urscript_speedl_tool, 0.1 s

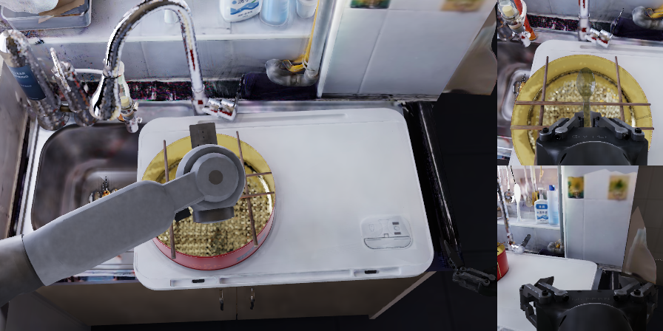R 395 936 346, -28 27 92, 95 -2 30, 102. L -73 961 456, -6 90 42, 99 0 14, 12. Camera 1095, 0 89 46, 100 0 0

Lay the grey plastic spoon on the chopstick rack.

speedl(in_tool([0.000, 0.000, 0.000, 0.00, 0.00, 0.00]), a=5) # right
rq_move(0) # right
speedl(in_tool([-0.029, 0.002, 0.055, 0.00, 0.02, 0.02]), a=5) # left
rq_move(255) # left
